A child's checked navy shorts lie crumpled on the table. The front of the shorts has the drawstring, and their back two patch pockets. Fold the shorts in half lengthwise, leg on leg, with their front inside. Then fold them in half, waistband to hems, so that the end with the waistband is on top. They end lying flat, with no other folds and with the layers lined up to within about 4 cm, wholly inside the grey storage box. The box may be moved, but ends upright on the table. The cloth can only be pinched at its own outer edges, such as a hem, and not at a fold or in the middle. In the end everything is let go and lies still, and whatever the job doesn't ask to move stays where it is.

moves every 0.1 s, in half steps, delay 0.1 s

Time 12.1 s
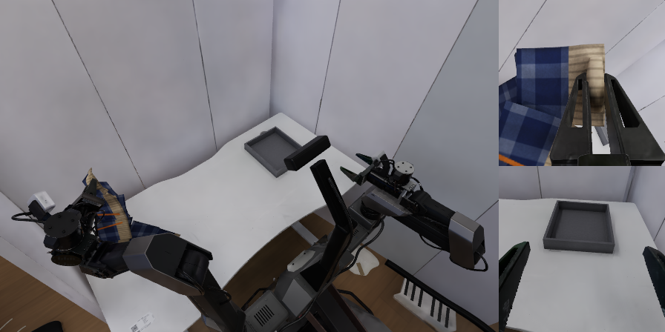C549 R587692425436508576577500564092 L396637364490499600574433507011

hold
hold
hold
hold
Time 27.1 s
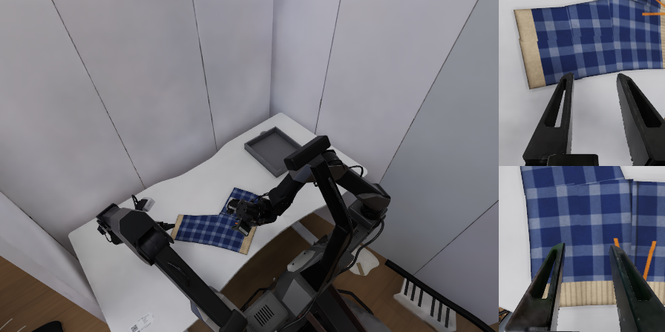C549 R477733383439575526538499592036 L424721379554566552584458466034

R450518448497492498500
R466514463498494499500
R471510471498496499500
R476510471498494499500
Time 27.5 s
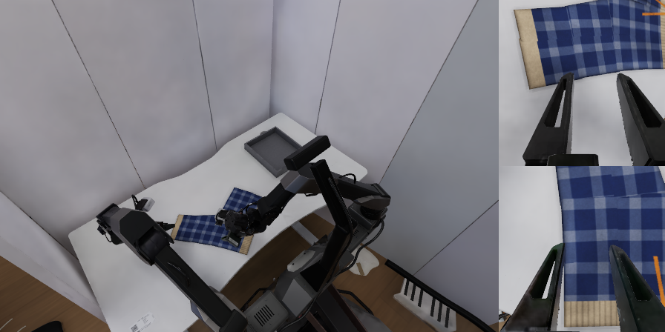C549 R470736375439576523535500594036 L424721379554566552584458466034

R473508472
R480510476
R484508481500496500500
R487504483
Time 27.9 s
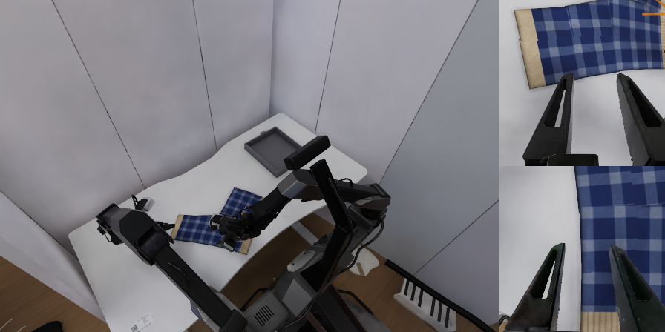C549 R465737371438576521533501594036 L424721379554566552584458466034

R488504485
R489504484498498499500
R489506484
R490506487500496500500
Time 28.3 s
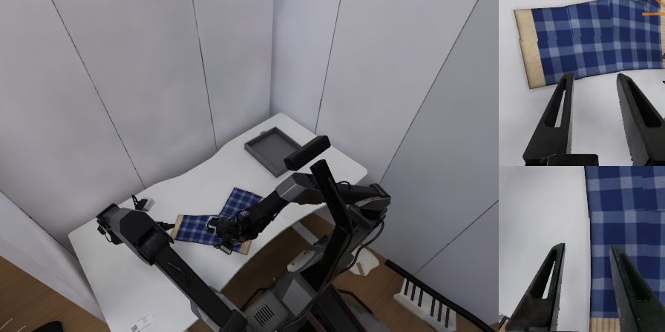C549 R463737369439576520532501595036 L424721379554566552584458466034

R495504490
R499504494
R499500494
R499500494
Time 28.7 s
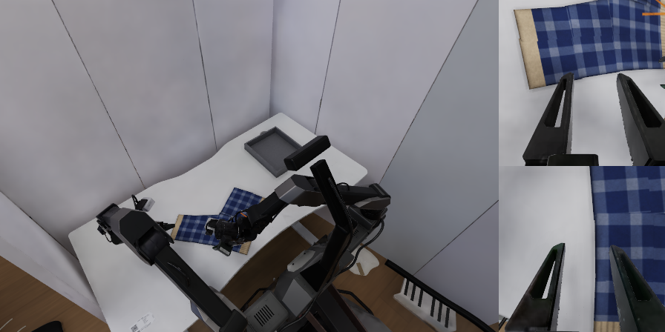C549 R462738369438576520531501595036 L424721379554566552584458466034

R499500494
R500502496
R500502496
hold
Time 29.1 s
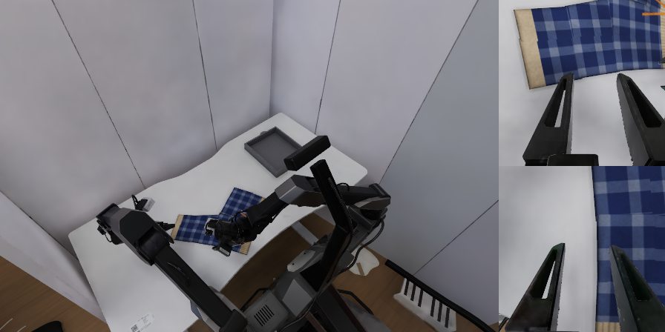C549 R462738368438576519531501595036 L424721379554566552584458466034

hold
hold
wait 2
R499518516499500497500
R498538529499498497500
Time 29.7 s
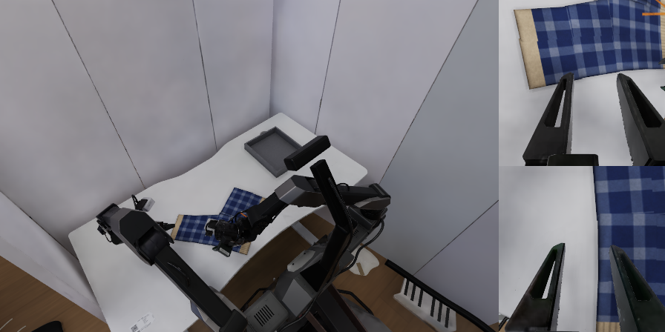C549 R462739368438576518529502596036 L424721379554566552584458466034

R501552536
R504556535
R505546519
R504536509
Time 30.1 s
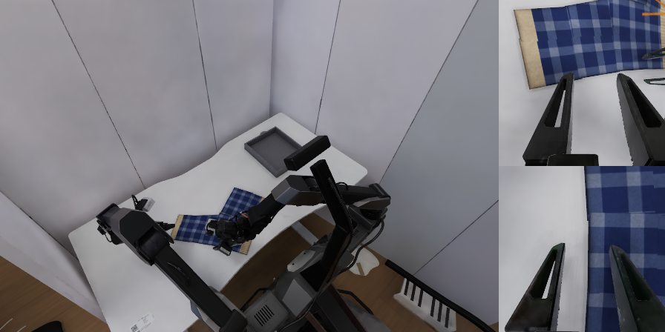C549 R462747372438577518529501596036 L424721379554566552584458466034

R503528507
R500522507
R500518507
R500516507
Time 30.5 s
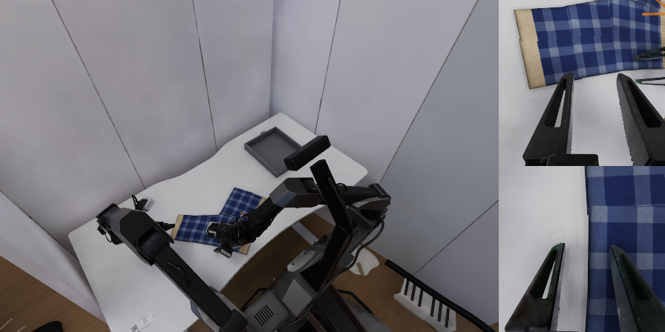C549 R462751372438577518529501596036 L424721379554566552584458466034

R500510507
R502508508
R502506508501500498465
R502504508501500498465
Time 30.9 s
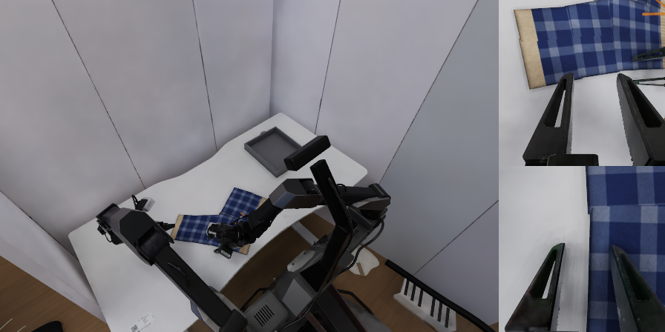C549 R462751372438576518529501596017 L424721379554566552584458466034

R503504507500500500479
R503506507501500498489
R503504507501500498489
R501504506499502497489
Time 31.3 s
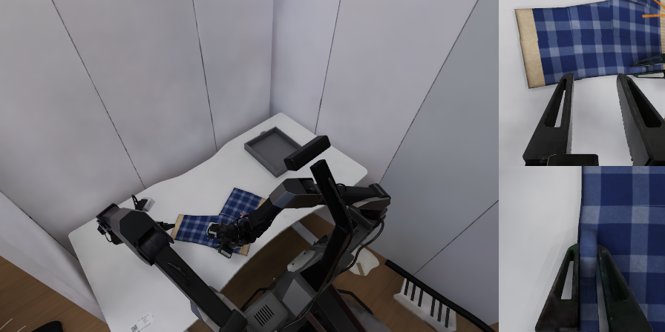C549 R462751372438577518529501596012 L424721379554566552584458466034

R503458511492502502490
R506414518485504505490
R508382533481506507490
R507368542481504512490
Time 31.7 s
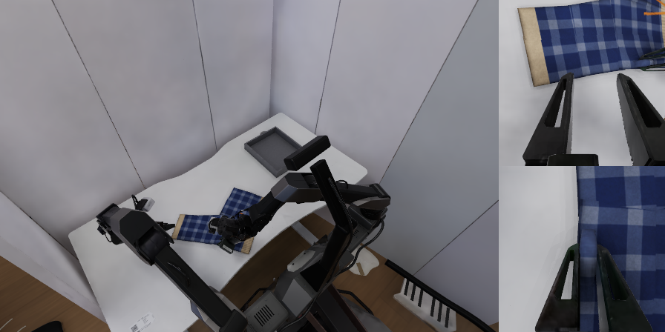C549 R464741375439578513530508595012 L424721379554566552584458466034

R516390554478504512490
R520414559475506510490
R521436562471506513490
R520448564467504515490
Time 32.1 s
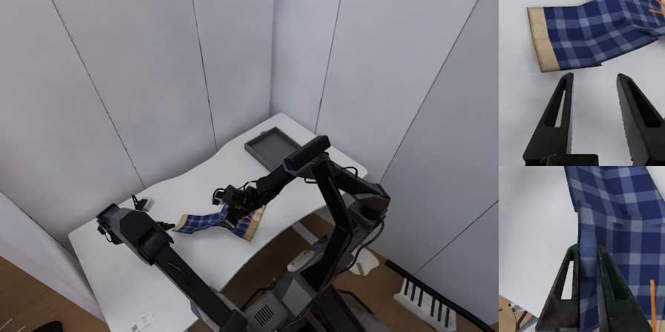C549 R467725385434575500530527591012 L424721379554566552584458466034

R525460567466504514490
R525462570466506514490
R524472571466506514490
R526482572467506515490
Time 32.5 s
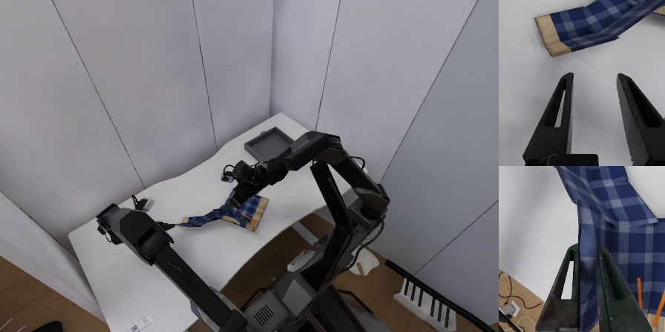C549 R472719399427565481528554579012 L424721379554566552584458466034

R527494575471506513490
R528500573472504511490
R526508572478504510490
R526516572484506507490
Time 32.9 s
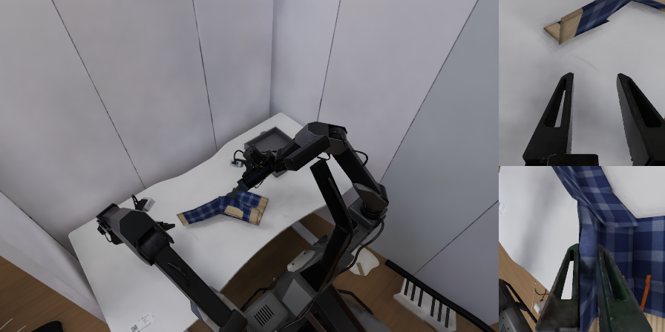C549 R477720411423557472526568569012 L424721379554566552584458466034

R525524567490506505490
R522528563490504505490
R522544556493504503490
R520552552496504502490
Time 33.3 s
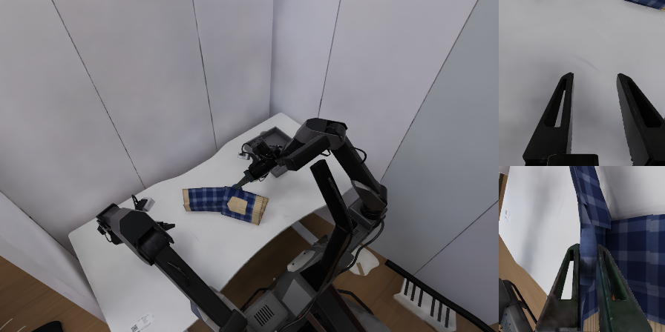C549 R482725424420552471525574563012 L424721379554566552584458466034

R511534528
R507532523
R506528520
R509532524
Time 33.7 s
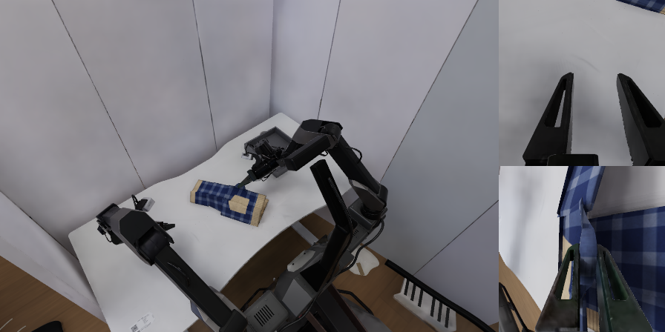C549 R484734430420552471525574562012 L424721379554566552584458466034

R507524516500502500490
R503516511
R501512510
R500512512
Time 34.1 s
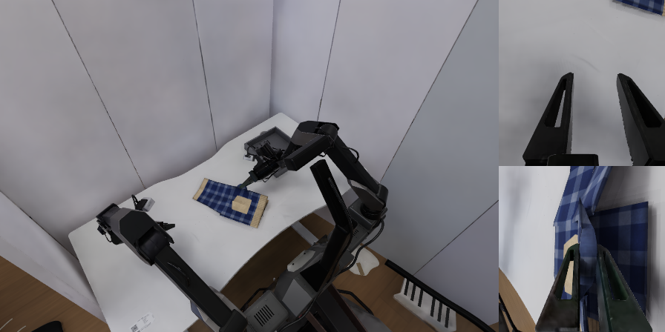C549 R485737432420552471526574561012 L424721379554566552584458466034

R502514508
R500510507
R500508507499502502490
R500510507
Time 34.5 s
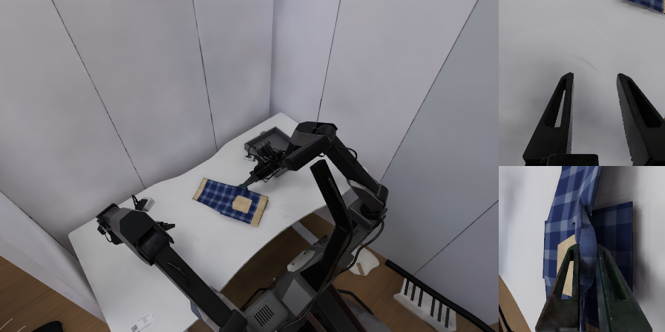C549 R486741434419552472527574561012 L424721379554566552584458466034

R500510504
R499504502
hold
R498496499
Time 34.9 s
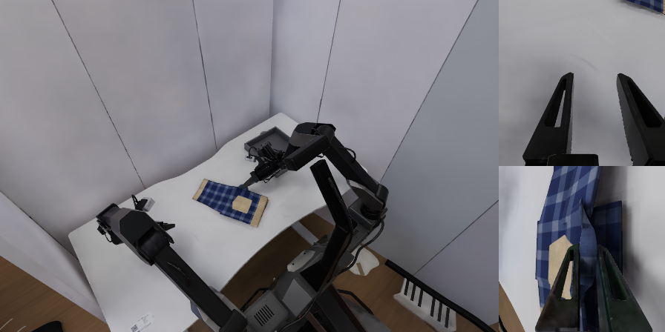C549 R486742435419552472527575561012 L424721379554566552584458466034

R498496499
R497494498
R498496499
R498496499
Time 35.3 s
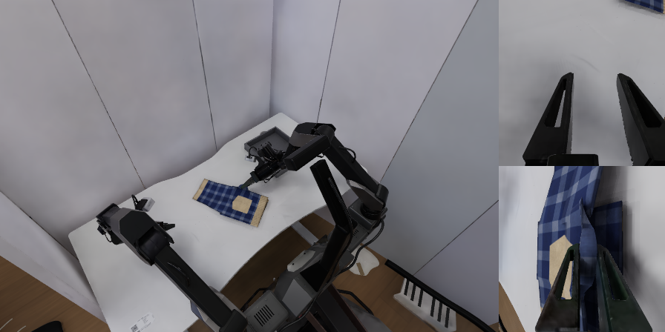C549 R486742435419552472527575561012 L424721379554566552584458466034

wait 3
R500500500500500500524
R500500500500500500524
R500500500500500500518
hold
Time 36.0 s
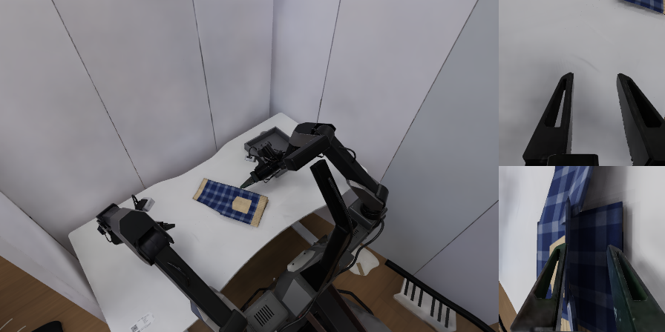C549 R486742435419552472527575561034 L424721379554566552584458466034

hold
hold
hold
R522482506501504498500 L502488520503492488500
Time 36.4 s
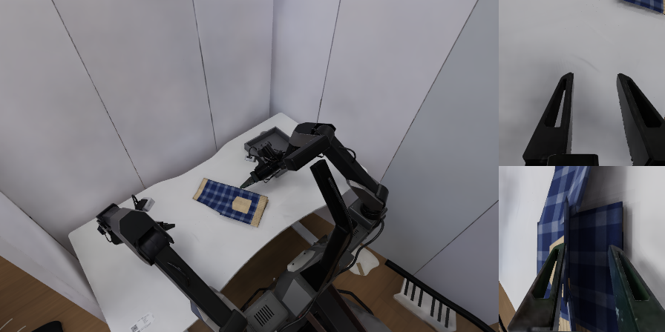C549 R487742435419552472527575561034 L424721380555564553584457466034

R545462511500506496500 L504476540506486475500
R539460512500506496500 L502482534505490480500
R531472507502514492500 L504484540505488477500
R528486496502522485500 L506476551505484468500
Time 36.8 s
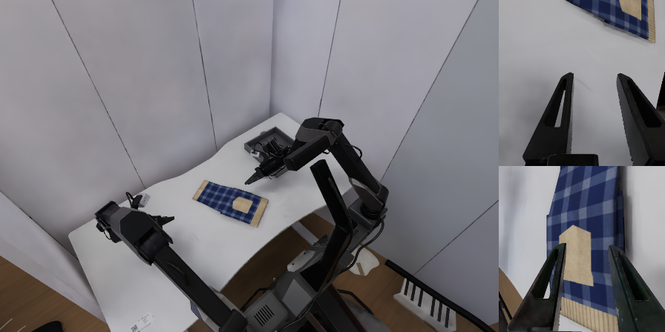C549 R493736437419555477533573560034 L423716386558554561580446472034

R527492483499528478500 L507472558508484467500
R516490477502528478500 L508474559507482466500
R514494473502528478500 L507474561507482469500
R513498471500528477500 L510470560509484470500
